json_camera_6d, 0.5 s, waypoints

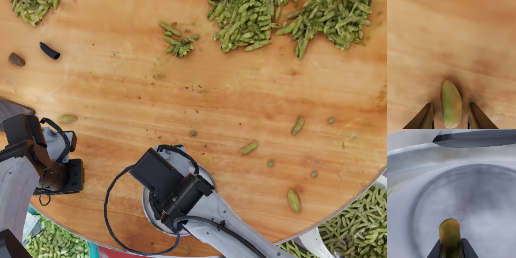R -41 142 789, -16 16 98, 97 -18 18, 12. L -271 119 840, 6 26 96, 99 -11 -3, 27. Camera 836, -6 -26 -96
{"right": {"position": [-0.041, 0.142, 0.789], "rotation": [-0.203, -0.972, 0.122, 0.967, -0.179, 0.183], "gripper": 0.012}, "left": {"position": [-0.271, 0.119, 0.840], "rotation": [-0.094, -0.959, 0.269, 0.994, -0.106, -0.032], "gripper": 0.027}}

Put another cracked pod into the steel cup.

{"right": {"position": [-0.042, 0.136, 0.770], "rotation": [-0.191, -0.973, 0.129, 0.969, -0.167, 0.181], "gripper": 0.032}, "left": {"position": [-0.271, 0.119, 0.840], "rotation": [-0.095, -0.956, 0.279, 0.993, -0.110, -0.040], "gripper": 0.015}}
